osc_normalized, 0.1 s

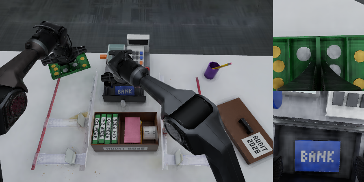R 444 7 72, 26 2 -97, 7 -100 0, 94. L 521 233 107, 31 14 -94, 41 -91 -1, 5. Camera 13 -38 692, 54 0 -84, 0 -100 0

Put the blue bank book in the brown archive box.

[-0.003, 0.002, -0.036, -0.004, 0.000, -0.004, -0.91, 0.000, 0.000, 0.000, 0.000, 0.000, 0.000, 1.00]
